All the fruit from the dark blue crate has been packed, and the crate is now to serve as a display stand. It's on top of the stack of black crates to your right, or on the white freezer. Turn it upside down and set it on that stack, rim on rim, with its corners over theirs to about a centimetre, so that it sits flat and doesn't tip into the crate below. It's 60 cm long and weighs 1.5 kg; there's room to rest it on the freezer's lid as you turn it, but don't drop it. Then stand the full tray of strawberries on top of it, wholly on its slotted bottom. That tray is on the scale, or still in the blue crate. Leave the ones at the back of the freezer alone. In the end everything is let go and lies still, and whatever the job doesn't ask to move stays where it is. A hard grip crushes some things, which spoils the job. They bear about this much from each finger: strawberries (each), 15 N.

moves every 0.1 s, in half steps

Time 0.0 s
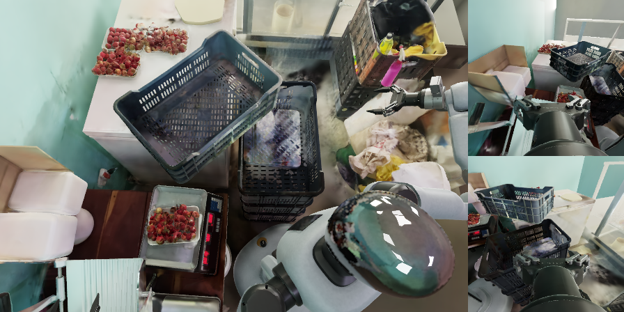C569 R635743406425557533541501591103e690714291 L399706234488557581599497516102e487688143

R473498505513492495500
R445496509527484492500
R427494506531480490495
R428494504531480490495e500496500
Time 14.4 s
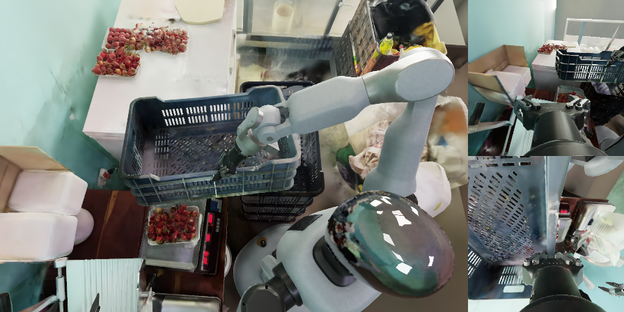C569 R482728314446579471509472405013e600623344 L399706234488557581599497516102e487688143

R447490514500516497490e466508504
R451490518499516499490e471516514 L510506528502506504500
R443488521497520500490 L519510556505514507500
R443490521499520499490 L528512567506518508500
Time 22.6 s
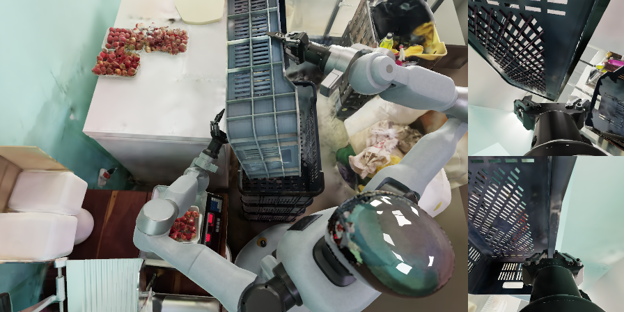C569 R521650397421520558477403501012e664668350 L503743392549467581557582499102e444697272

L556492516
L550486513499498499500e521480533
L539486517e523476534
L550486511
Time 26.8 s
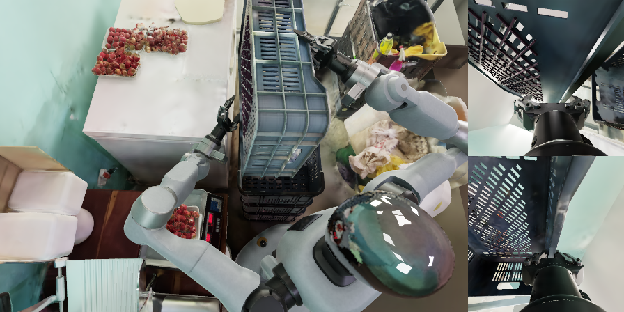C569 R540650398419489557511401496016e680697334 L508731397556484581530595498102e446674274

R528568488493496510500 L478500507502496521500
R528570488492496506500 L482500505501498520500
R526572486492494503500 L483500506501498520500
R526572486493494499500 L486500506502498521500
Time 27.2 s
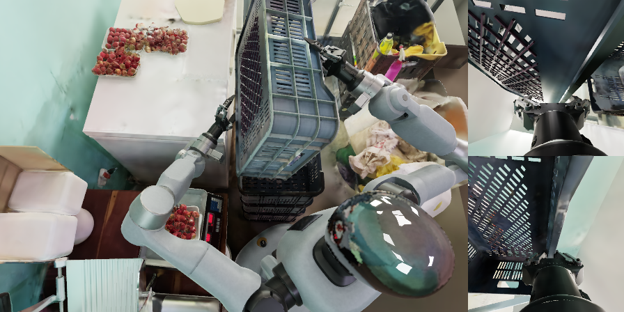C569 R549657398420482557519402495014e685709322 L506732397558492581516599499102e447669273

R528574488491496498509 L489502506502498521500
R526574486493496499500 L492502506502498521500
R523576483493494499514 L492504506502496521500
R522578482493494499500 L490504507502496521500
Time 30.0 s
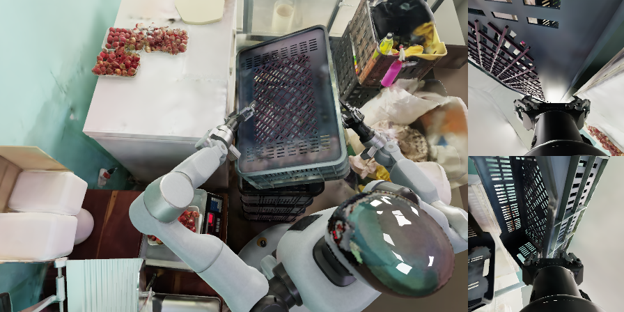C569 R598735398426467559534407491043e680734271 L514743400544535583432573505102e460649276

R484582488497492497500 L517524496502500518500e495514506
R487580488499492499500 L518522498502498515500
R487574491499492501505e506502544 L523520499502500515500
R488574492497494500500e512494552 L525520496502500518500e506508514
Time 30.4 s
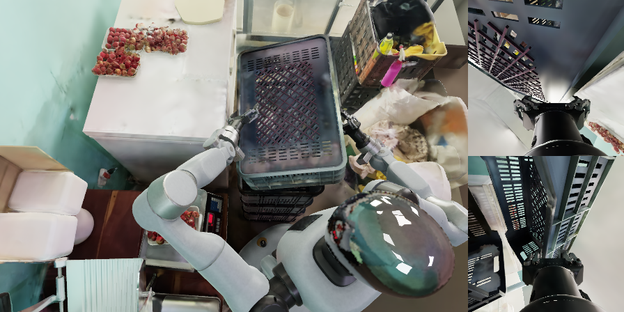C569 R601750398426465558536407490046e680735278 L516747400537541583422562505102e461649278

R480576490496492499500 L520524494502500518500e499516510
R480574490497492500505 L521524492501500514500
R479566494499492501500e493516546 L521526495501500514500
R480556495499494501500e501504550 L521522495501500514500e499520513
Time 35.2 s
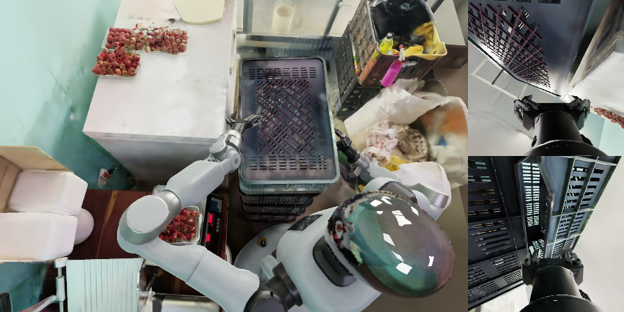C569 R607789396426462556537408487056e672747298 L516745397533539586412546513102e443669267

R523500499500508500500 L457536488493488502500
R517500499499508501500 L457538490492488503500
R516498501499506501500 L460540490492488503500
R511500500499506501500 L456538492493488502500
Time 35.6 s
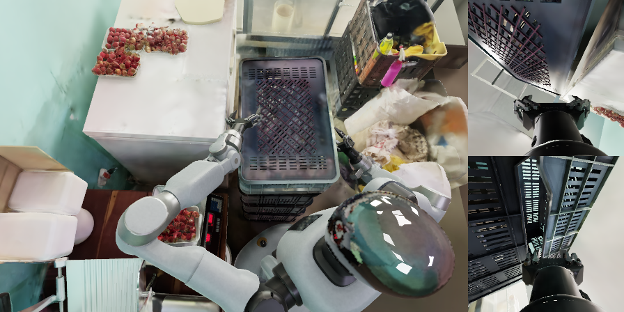C569 R611789395428462559537408486056e672747296 L515743396533539586412545513102e443668266

R513500501 L457542490492490500500
R513500501500506500500 L456540492493488502500
R513500501 L457538493493488502500
R508500500 L459540492493488502500
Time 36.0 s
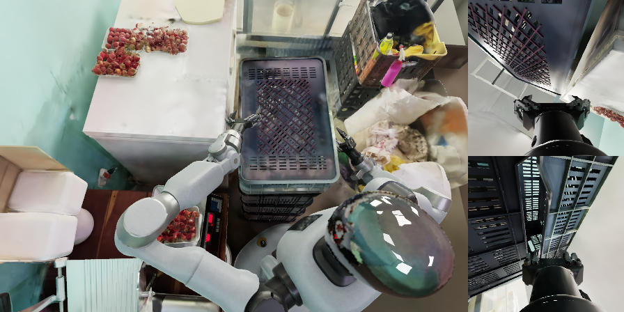C569 R613789395430462560536408485056e673747295 L515742395533539586412546513102e443667266

R504500501e497504489 L459544495493488502500
Re495506490 L459546495493488502500
R502500504 L457546493493488502500
L457546493493488502500
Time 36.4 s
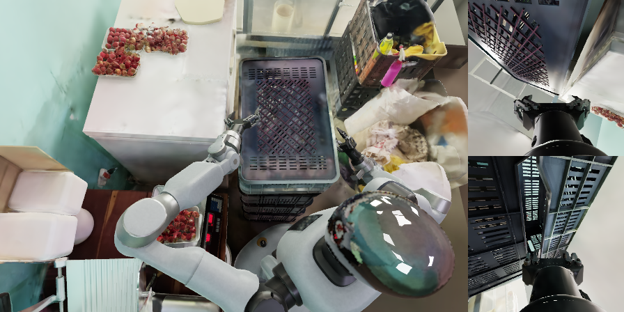C569 R613789395430462560536408484056e672747294 L514743395532540586412546511102e443667265

L470536494493492502500
L483520498
L490510499
L493508499
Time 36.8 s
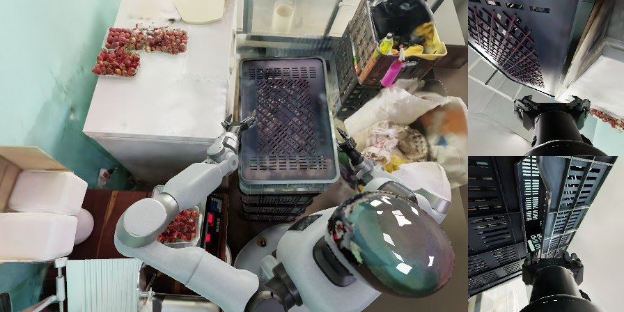C569 R613789395430462561536408485056e672747294 L510747395529542586411545507102e443668265

L497504500
hold
hold
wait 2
R506486473498498496495
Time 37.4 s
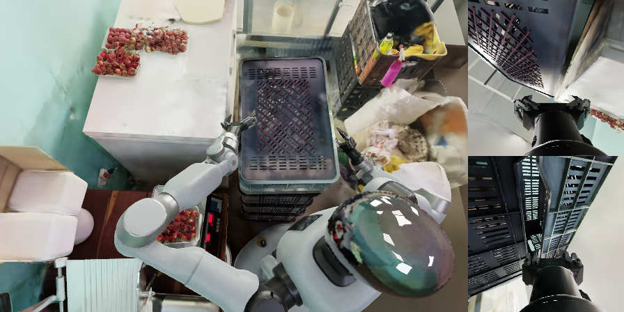C569 R613789395430462561536408485056e672747294 L510748395529543586411545507102e443668265

R511474447495496490495
R511470434494494489490
R507466433495492490490
R504468430495494490490
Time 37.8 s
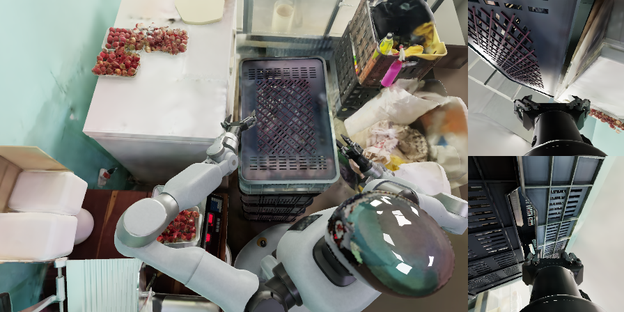C569 R616783382426470560530405490044e682733285 L510748395528543586411545507102e443668265

R504472433495494490490e528440449
R501474431497494492490e519448444
R501472431498496493490
R500476429497496492490
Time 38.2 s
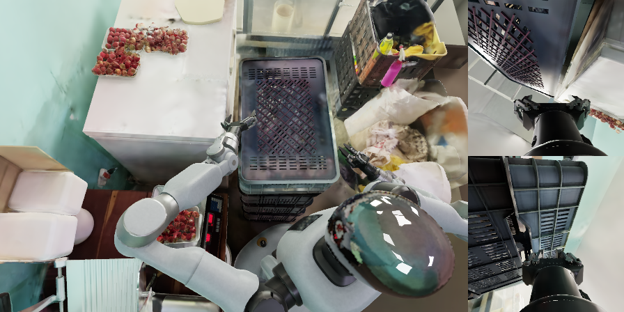C569 R616778370422475558525404492034e686723277 L510748395528543586411545507102e443668265

R496478431495496493490
R493480428497496494490e502458442
R493482428497496494490e496464436
R492482432498500496490
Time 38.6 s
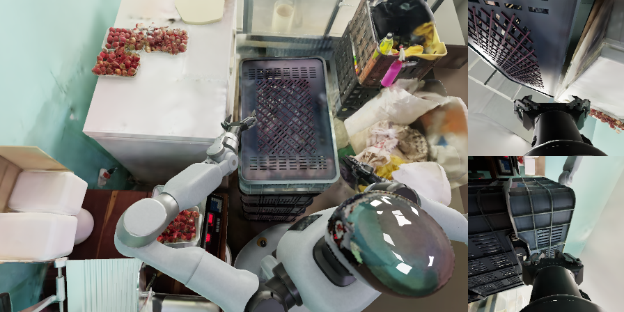C569 R615775356420480556521402496021e687714267 L510748395529543586411545507102e443668265

R486484435500498497490
R485488443499498499491
R490492458499500499493e488486459
R486496468499500499494e486496460
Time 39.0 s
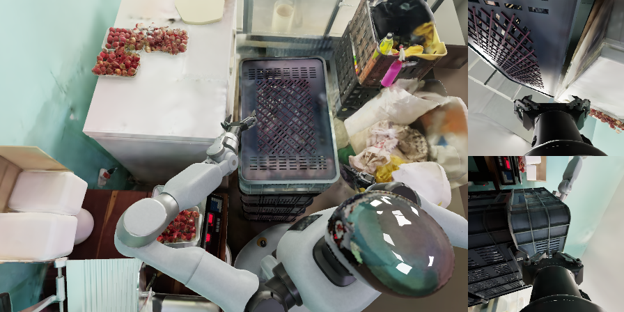C569 R612773344419483556519402497007e686708259 L510748395529543586411545507102e443668265

R484496479500500500495
R482496481500500500495
R485498484
R487500485
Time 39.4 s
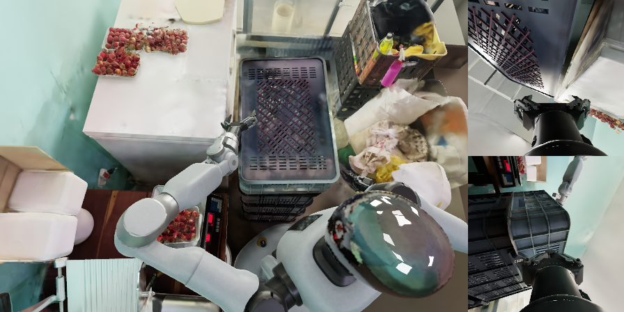C569 R609772341419483556518402497000e684708254 L510748395529543586411545507102e443668265

R490500488e488506475
R490500488e485508472
R491498492501500499505
R491496492
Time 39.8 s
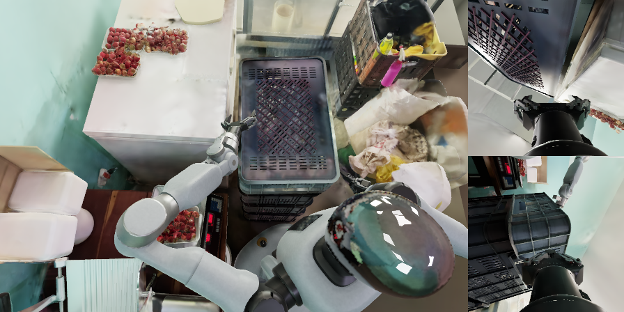C569 R607772339419483556518402497000e682709251 L510748395529543586411545507102e443668265

R494498495
R497500497e492506488
Re493506490
hold
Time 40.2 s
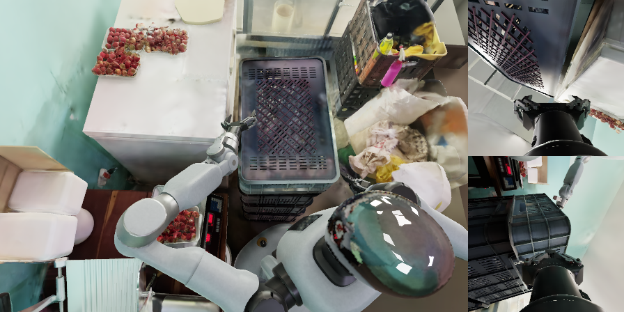C569 R607772338418484556518402497000e682709249 L510748395529543586411545507102e443668266

hold
hold
L500506530
L500510559499500501500
L499510569497498503500
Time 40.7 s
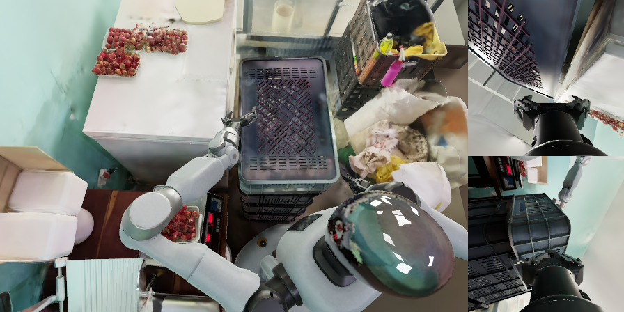C569 R607772338419484556518402497000e681709249 L510750401528544585411545506102e445669271

L494508571
Re493506490 L497510574497498500500
Re491508489 L496512570496498502500
L496508572
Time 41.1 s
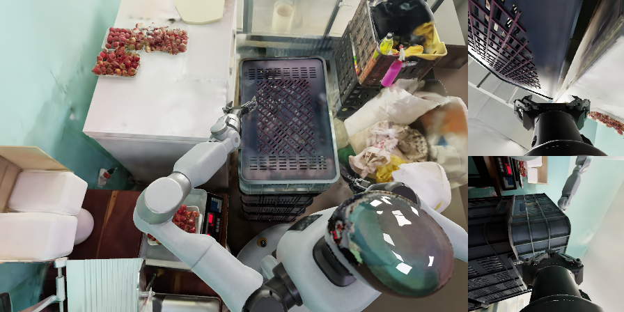C569 R607772338418484556518402497000e681709248 L511752415527547584410544505102e452673280

L496510575499498501500
L497514571e527540538
R496500499 L499510572500498500500e528546537
R493500499 L499518572497496500500
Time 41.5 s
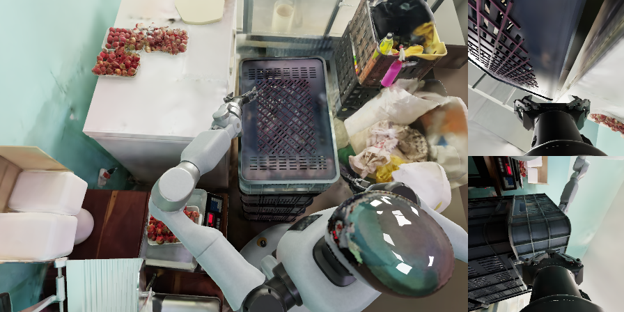C569 R606772338418484556518402497000e681710248 L512756429526549583410543503102e458679288

R492500500 L500514571
R490502499 L502512559
R490502499 L501514547
R491500498 L506514535
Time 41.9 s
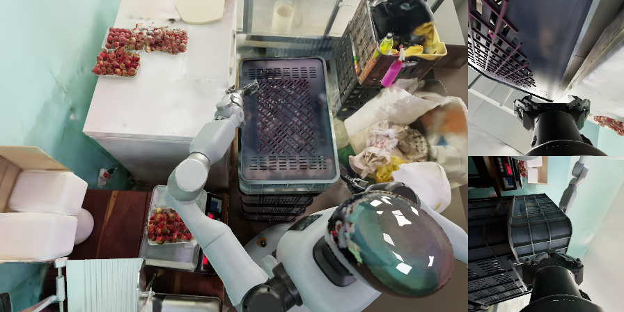C569 R605772338418484555518402497000e680710248 L513758438525549583410543502102e465684295

R493500499 L508512529e519530515
R493500499 L505510524e515528511
R496500499 L499506513
R491502498 L504500504
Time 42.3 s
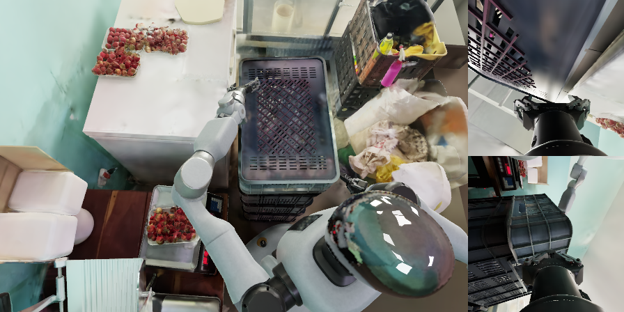C569 R604772338418484555518402497000e680710247 L515760443525549583410543502102e469688298

R487502499 L511498500
R487500499 L514498499
R490500499e491510489 L514498499
R490502499e491510489 L513498501
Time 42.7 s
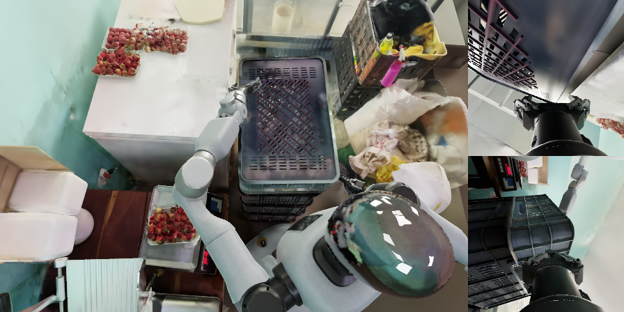C569 R601772338418484555517402497000e679711246 L516760443525549583410543502102e469688298

R492500500 L510498501
R492498500 L511498500
R489498500 L508498500
R490500499 L508498500
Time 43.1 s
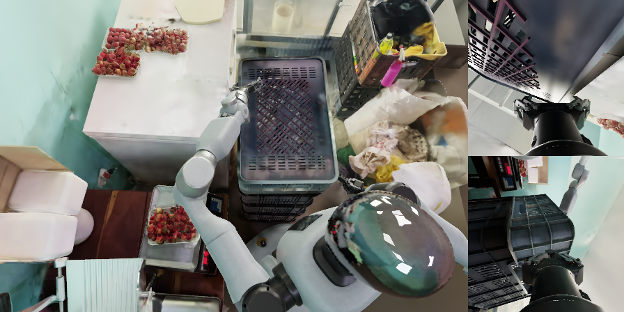C569 R600772338418484556517402497000e679712246 L517760443525549583410543502102e470688298

R494500497 L506498500e497510497
L506500500e497510497
L507500498
L504500498
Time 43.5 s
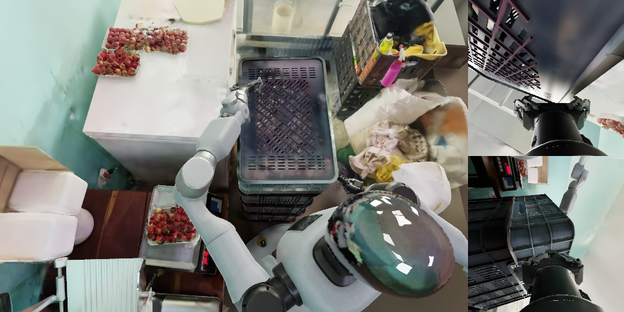C569 R600772338419484556517402497000e679712246 L517760443525549584410543502102e469689298

L504500498
L504500498
L504500498
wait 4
R499500501 L506500500
L511500500
R497500500 L514500499
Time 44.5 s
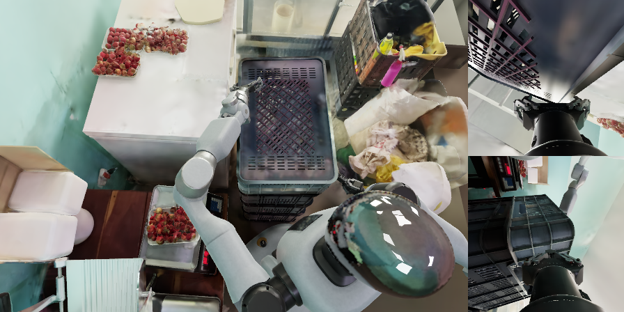C569 R600772338418484556518402497000e678712245 L517760443524549584410543501102e469689298

R496500502 L517500499
L515500498
L514500499
L511502500
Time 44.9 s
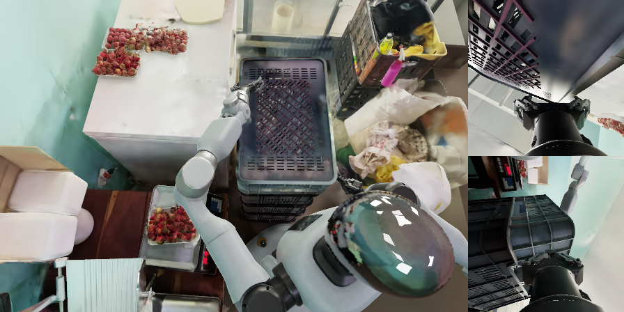C569 R599772338418484555518402497000e678713245 L518760443524549584410543502102e470689298

L510502498
L508502500
L507502498
L507502498
L506502500
L504502498
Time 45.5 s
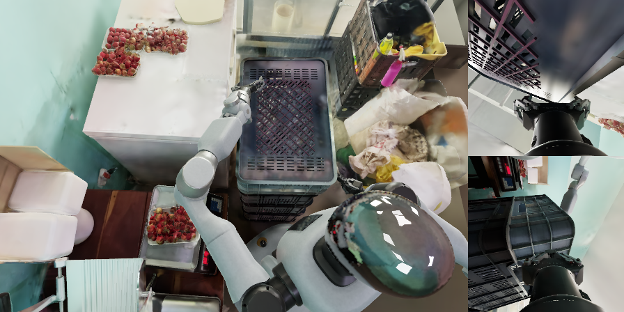C569 R599772338418484556518402497000e678713245 L519760443525549584410543502102e470689299

hold
hold
hold
R511500500 L486502501
R523500499 L473502500
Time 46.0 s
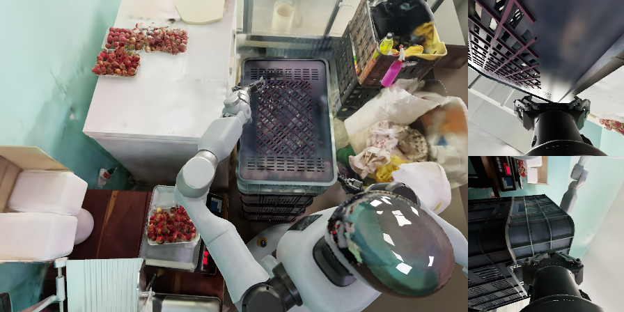C569 R600772338419483555518402497000e679712246 L520760443526549583410543503102e469689298

R544500500 L456490500
R558500499 L436480504
R559472495500496489500 L429454489497488492500
R556444489500490476500 L432434470492480479500
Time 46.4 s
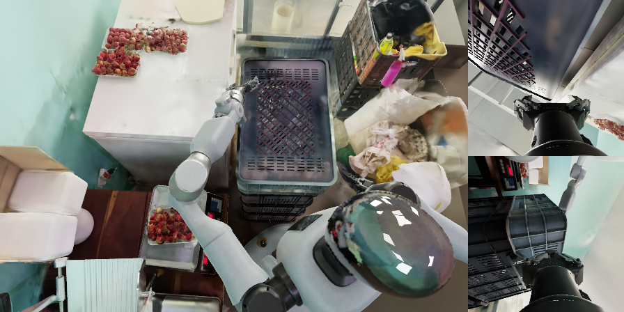C569 R609770338418485555516401497000e681707247 L514758441527550582411547501102e466687296

R528426499505488480500 L447438460491482478500
R499426510507488487500 L460456458491484481500
R486434515507490493500 L460472461491486483500
R479436516508490494500 L456476459491484486500
